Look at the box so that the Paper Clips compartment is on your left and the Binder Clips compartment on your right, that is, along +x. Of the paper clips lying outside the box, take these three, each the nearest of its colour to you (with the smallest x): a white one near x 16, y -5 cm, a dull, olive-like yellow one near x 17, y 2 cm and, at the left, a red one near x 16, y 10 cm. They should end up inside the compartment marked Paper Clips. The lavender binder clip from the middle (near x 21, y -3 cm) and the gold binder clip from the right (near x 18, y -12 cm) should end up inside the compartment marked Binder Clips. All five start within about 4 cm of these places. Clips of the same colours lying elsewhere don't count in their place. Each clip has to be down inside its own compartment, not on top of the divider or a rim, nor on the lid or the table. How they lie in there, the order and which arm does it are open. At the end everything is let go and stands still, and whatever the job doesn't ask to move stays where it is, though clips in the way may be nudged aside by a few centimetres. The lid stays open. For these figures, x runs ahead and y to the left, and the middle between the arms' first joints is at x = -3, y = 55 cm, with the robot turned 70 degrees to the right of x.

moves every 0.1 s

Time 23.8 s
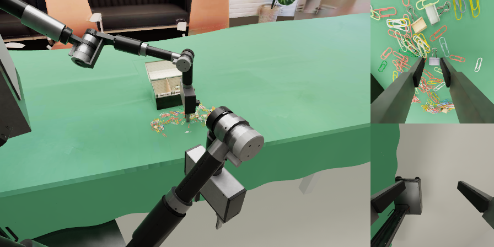C539 R517643335499600501556502417082e472631292 L505670467501600501515501401022e417580471

L500500500500500500492
L500500499500500500492
L500500499500500500492
L499500500500500500493
L500500500500500500495
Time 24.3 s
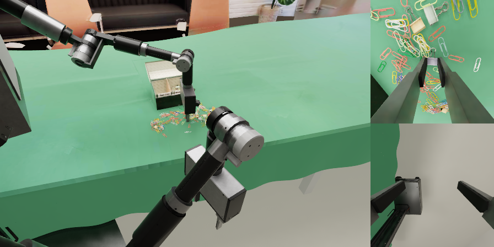C539 R517643335499600501556502417082e472631292 L505670466501600501514501401016e417581471

L500501500499500500495e501496502
L500499500500500500506
hold
hold
hold
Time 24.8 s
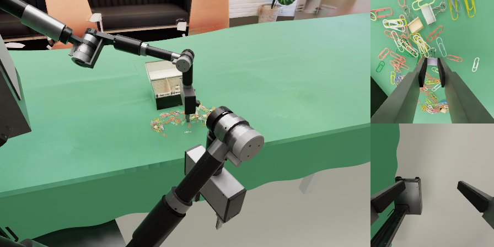C539 R517643335499600501556502417082e472631292 L506670466501600501514501401016e417580471

hold
hold
hold
hold
hold
L499490501
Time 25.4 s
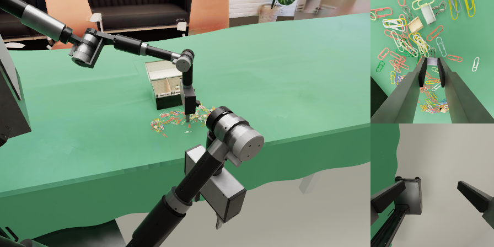C539 R517643335499600501556502417082e472631292 L505669466501600501514501401016e417580473

L499478503
L495468519501499500500
L490462534502498500500
L487462545504497500500
L485464547504496501500
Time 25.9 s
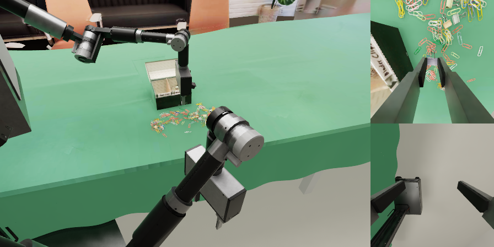C539 R517643335499600501556502417082e472631292 L499652480499600505517505402016e412581486

L484467550504496501500
L485471551504497500500
L486487546
L487500542
L492519526
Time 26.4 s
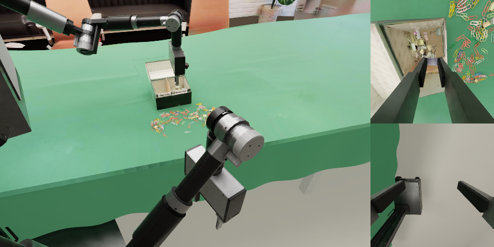C539 R517643335499600501556502417082e472631292 L493644504499600509522509403016e406580500

L495535514
L496531504
L498522501
L500512500
L499503499
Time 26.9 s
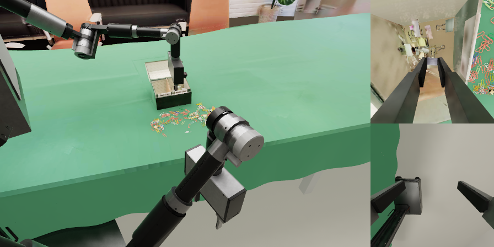C539 R517643335499600501556502417082e472631292 L491656506498600508522509403016e404584500

hold
hold
L500500500500500500514
L500500500500500500512
hold
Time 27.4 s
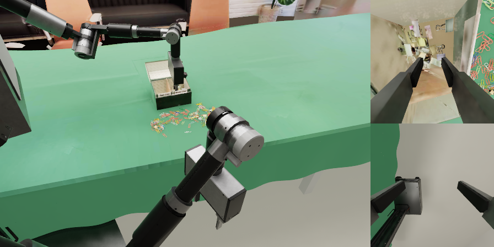C539 R517643335499600501556502417082e472631292 L491656506498600508522509403028e404583500

hold
hold
hold
L500486501
L500473500
L503463494
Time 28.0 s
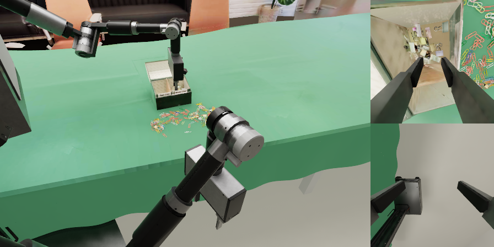C539 R517643335499600501556502417082e472631292 L491649505498600509521509403028e405582499

L504457487
L509473468500500499495
L513492451499500498495
L513509443498500498500
L513520441498499499500
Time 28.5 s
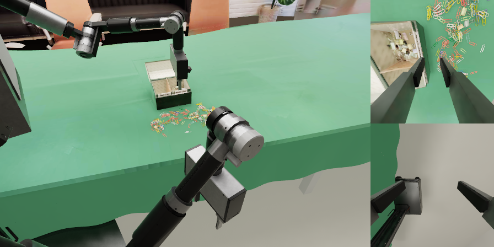C539 R517643335499600501556502417082e472631292 L497642485500600507523507403024e409581492

L512526443497499499500
L512529444497500498500
L511531446497500498500
L510532447
L508530455498500500500
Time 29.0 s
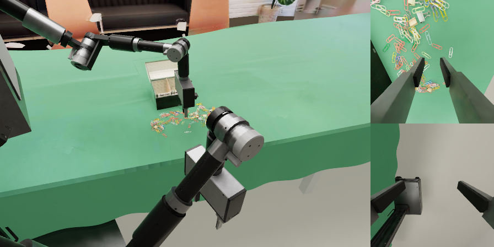C539 R517643335499600501556502417082e472631292 L503657456503600502524501403024e414585475

L507527461
L504522477
L500519490500499500500
L500510496
L500503499
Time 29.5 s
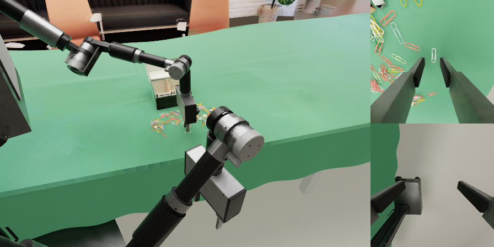C539 R517643335499600501556502417082e472631292 L504667447503600501525500403024e415586466

hold
hold
hold
L501502499500501500500
L504504499
L503504499
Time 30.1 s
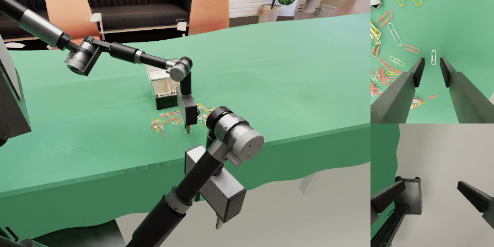C539 R517643335499600501556502417082e472631292 L505669447503600502524501403024e416585465

L502504499500501500500
L501505500
L500505501
L500505500
L500504500
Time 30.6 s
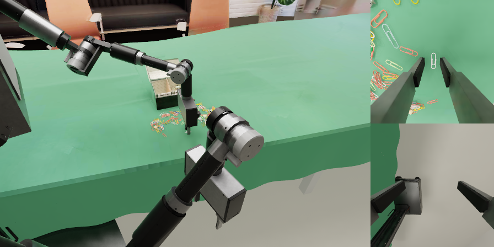C539 R517643335499600501556502417082e472631292 L506671447504600501523501403024e417584464

L500503500500500500495
L500502500500500500495
L500501500500500500494
L500500500500500500494
L500500501500500500494
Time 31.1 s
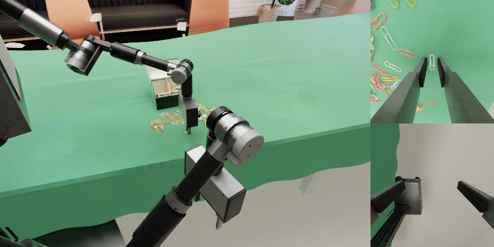C539 R517643335499600501556502417082e472631292 L506671447504600501523500403014e417583464

L500500501500500500494
L500500500500500500495
L500500500500500500495
L500500500500500500495
L500500500500500500495
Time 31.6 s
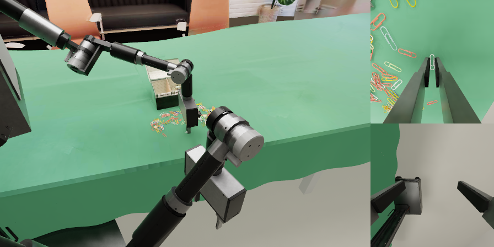C539 R517643335499600501556502417082e472631292 L506671447504600501523500403007e417583464

L500500500500500500495
L500500500500500500495
L499500500500500500507
hold
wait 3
L499489502
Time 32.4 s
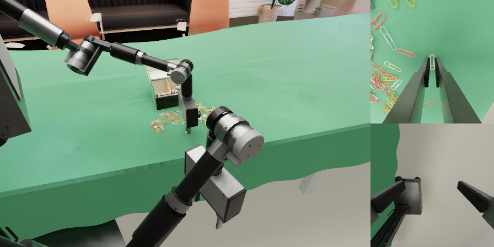C539 R517643335499600501556502417082e472631292 L506670447504600501523500403007e416584465

L498478504
L489471520500513500500
L479467535500525501500
L475471543501533501500
L475474545501539501500
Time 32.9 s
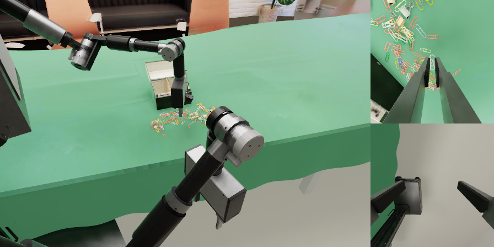C539 R517643335499600501556502417082e472631292 L497656460502600500481500402007e410587483

L476476542501540500500
L477477542501540500500e479504535
L476479542501540501500e479505530
L474481543500539501500
L470486549500534501500
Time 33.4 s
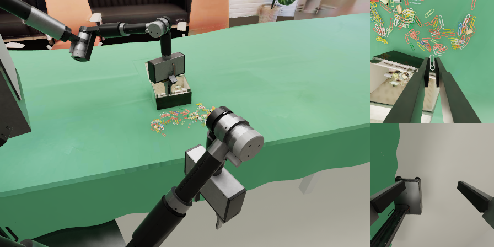C539 R517643335499600501556502417082e472631292 L483644483500600500417500444007e398588503

L469492553500529501500
L476511541500515500500e472513521
L482528531e475523507
L489540512
L495544503
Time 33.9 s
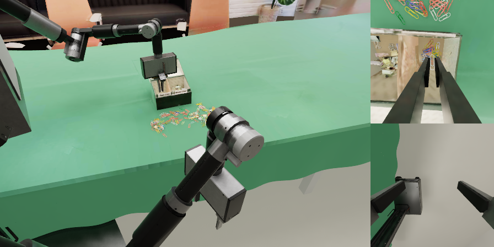C539 R517643335499600501556502417082e472631292 L474655499501600500408501461007e387593513

L498534501
L498525500
L499512500e499509493
L499503499e500506494
L500501498
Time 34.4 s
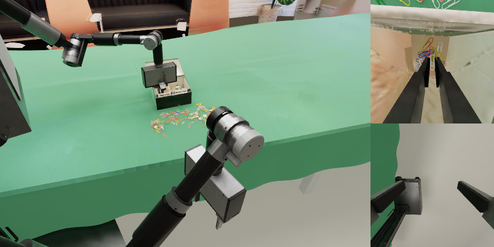C539 R517643335499600501556502417082e472631292 L474664500501600500408501461007e385597510

hold
hold
hold
L500499500500500500514
L500499500500500500510
hold
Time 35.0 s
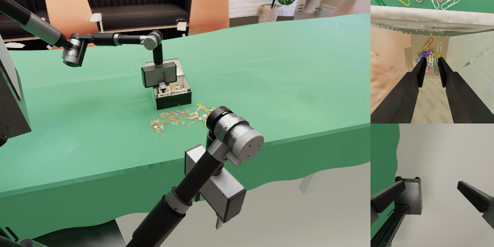C539 R517643335499600501556502417082e472631292 L474664500500600500408501461018e385597510

hold
hold
hold
L500486500
L500473500
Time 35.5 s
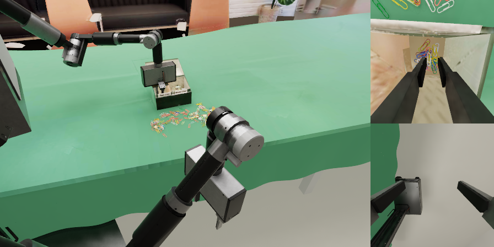C539 R517643335499600501556502417082e472631292 L473661499500600500408500461017e386597510

L501459497
L502449494
L505463477500498499505
L506480460500496499505
L507499446500494500500
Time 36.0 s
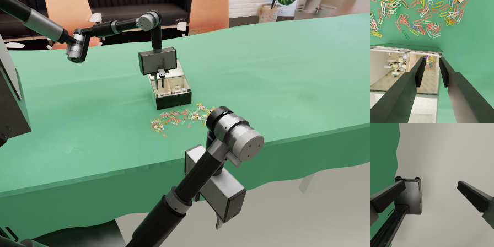C539 R517643335499600501556502417082e472631292 L475643487501600500410501456021e391593507

L507514441500492500500e515521461
L506522439500492500500e511525456
L505526439499491500500
L505528442499491500500
L505530443500492501500
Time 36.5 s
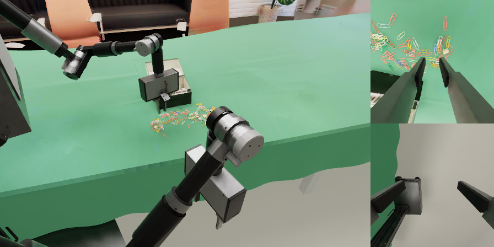C539 R517643335499600501556502417082e472631292 L478655456501600500419501441021e397603487

L504528451500494501500
L503525460499496500500e502513467
L501521476e498511477
L499520487
L499511496
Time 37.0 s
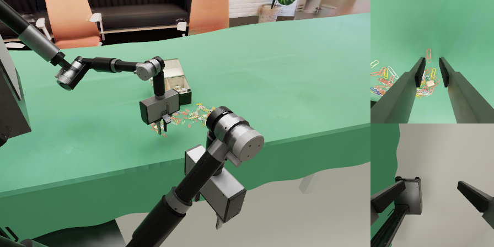C539 R517643335499600501556502417082e472631292 L479667441500600499423500437021e398608474

L499503499
hold
hold
L502502501
L505504501
L504504501
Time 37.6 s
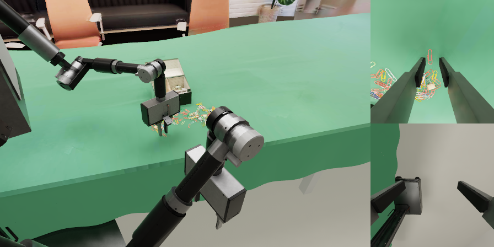C539 R517643335499600501556502417082e472631292 L480669441500600499423500437021e398608474

L503504500
L501505500
L500505500
L500505500
L500504500
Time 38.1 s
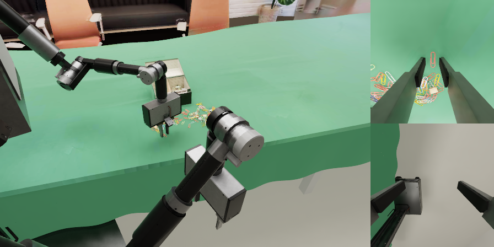C539 R517643335499600501556502417082e472631292 L481671442501600500423500436021e399608473

L500503500500501500495
L500502500500501500495
L500501500500500500494
L500500500500500500494e499502496
L500500500500500500494
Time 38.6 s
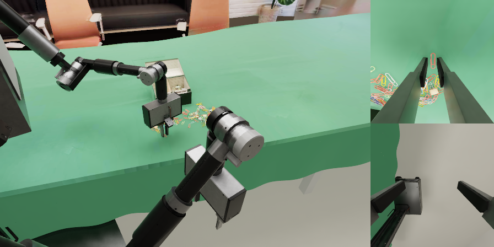C539 R517643335499600501556502417082e472631292 L481671441501600500422500437012e398608472

L500501499500500500495
L500501500500500500495
L500500500500500500495
L500500500500500500495
L500500501500500500495
L500500500500500500495
L500500500500500500507
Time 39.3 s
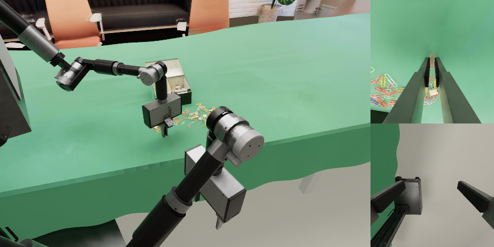C539 R517643335499600501556502417082e472631292 L482671441501600499422500437007e398608472

hold
hold
hold
L499488502
L499476505
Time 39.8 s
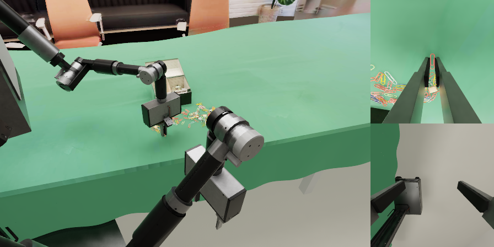C539 R517643335499600501556502417082e472631292 L481669442500600500422500438007e398608474

L498468524500503500500
L495464543500506500500
L494465554501508499500
L494466556501509499500
L493468560501510500500
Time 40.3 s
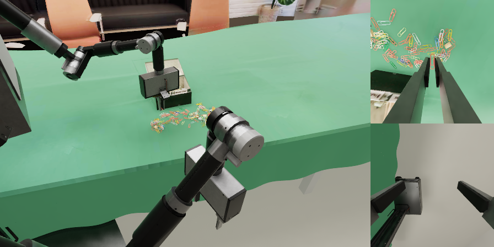C539 R517643335499600501556502417082e472631292 L477651465500600500414500450007e396602490

L493471560500510500500
L493478562500508500500
L493484563501507499500
L493505551501504499500
L494524539
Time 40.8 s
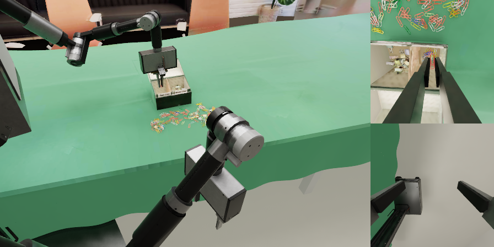C539 R517643335499600501556502417082e472631292 L474645495502600501408502462007e389596507

L495538521
L498546507
L498538500
L498526500
L499513500
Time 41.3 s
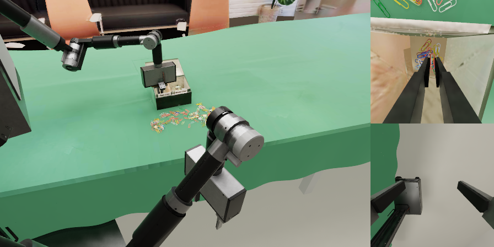C539 R517643335499600501556502417082e472631292 L473663499501600500408501461007e385601506

L499503500
hold
hold
L500500500500500500514
L500500500500500500510
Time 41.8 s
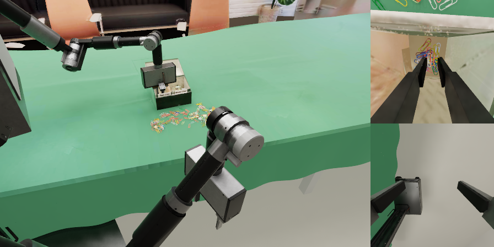C539 R517643335499600501556502417082e472631292 L473664499500600500408501461017e385601506

hold
hold
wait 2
L500484500
L500468500
L502452500
